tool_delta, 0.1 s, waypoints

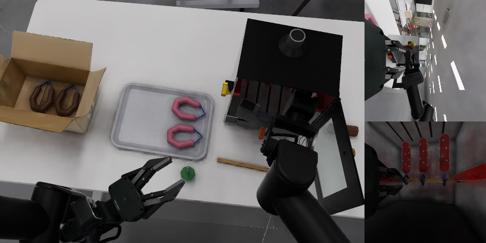R 298 708 405, 39 -1 92, 0 -100 -1, 19. L -20 680 162, 85 -18 50, 50 0 -86, 44. Camera 894, 0 93 37, 100 0 0

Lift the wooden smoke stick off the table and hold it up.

R492495458501500499501 L499500500500500500501
